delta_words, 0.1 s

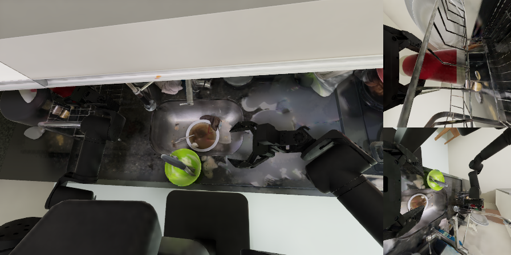R -5 691 151, -84 53 11, 13 -1 99, 94. L -652 579 406, -91 -8 42, -42 1 -91, 76. Camera 876, -17 94 30, 98 18 0

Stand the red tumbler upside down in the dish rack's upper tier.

R right 0 open 1 L right 2 down 6 away 1 tipnear 1 close 21
